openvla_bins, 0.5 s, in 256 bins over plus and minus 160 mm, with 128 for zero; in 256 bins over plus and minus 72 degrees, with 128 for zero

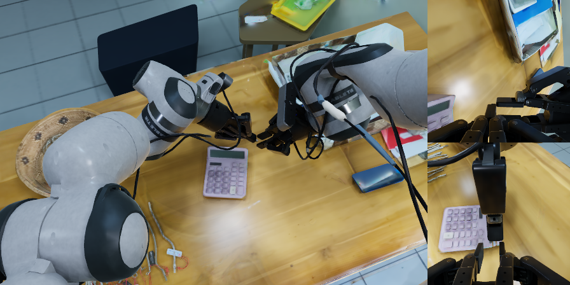R 130 -5 1071, -64 31 70, 13 -85 50, 26. L 102 -13 1075, 75 40 53, 65 -32 -69, 2. Camera 1039, 0 -51 -86

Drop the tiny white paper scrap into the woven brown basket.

128 128 128 128 129 128 73 128 128 128 128 128 128 0
